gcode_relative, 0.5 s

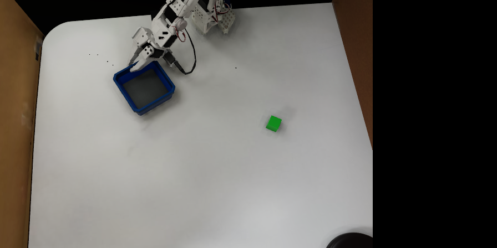R 133 -198 47, 41 -66 -63, -85 -53 -1, 8. Camera 534 -100 749, -35 2 -94, 7 100 -1

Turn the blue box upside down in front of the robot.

G91 G1 X3.1 Y0.9 Z13.1 A1.8 B0.0 C0.2 S0.0
